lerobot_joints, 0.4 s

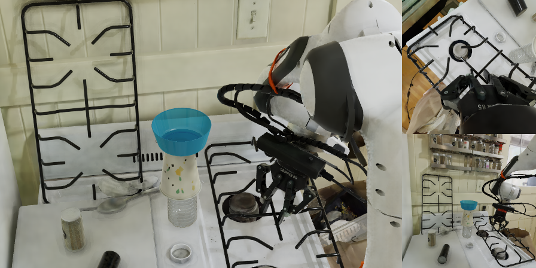R joints -1 19 -13 -123 31 122 18, 501 -39 88, -16 41 -90, 81 57 12, 35. Camera -376 403 1006, 77 -25 -59, -31 -95 0
{"j1.pos": -0.6, "j2.pos": 19.1, "j3.pos": -13.1, "j4.pos": -122.8, "j5.pos": 30.7, "j6.pos": 121.7, "j7.pos": 17.8, "grip.pos": 40}

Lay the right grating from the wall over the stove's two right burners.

{"j1.pos": -0.4, "j2.pos": 26.0, "j3.pos": -12.5, "j4.pos": -114.7, "j5.pos": 30.0, "j6.pos": 114.3, "j7.pos": 22.8, "grip.pos": 0}
